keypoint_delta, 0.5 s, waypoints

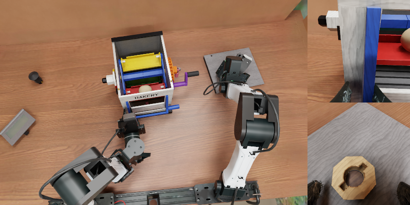R 353 912 476, 40 66 63, 82 3 -56, 75. L -106 820 257, -18 12 98, 98 -2 18, 22. Camera 947, -1 94 34, 100 1 0

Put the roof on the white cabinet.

R506511512489498503500498504 L504498503502500500501500500
